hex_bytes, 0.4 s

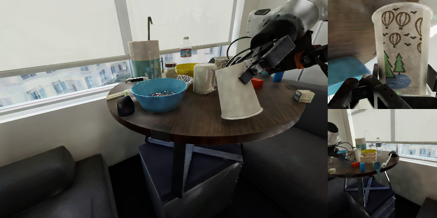R 154 100 303, -74 55 -38, 18 -39 -90, 69. Camera 196, -3 47 88, 100 7 0

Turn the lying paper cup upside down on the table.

83E7E88347E7734463ACD
